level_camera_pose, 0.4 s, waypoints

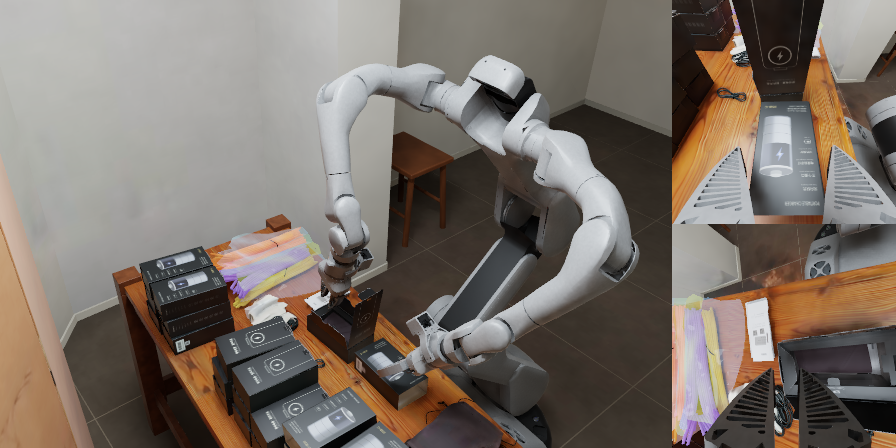R -21 1239 1434, -17 92 37, 48 40 -78, 32. L 162 1257 1209, -39 75 53, 80 0 59, 113. Base. Head 0 49. Camera 1353, 0 56 83, 100 0 0
R495810608483592537548540422032 L541814552461575553580500559113 B500500500 E500500

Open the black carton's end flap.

R494811609480591536551541424032 L541814552461575553580500559114 E500499
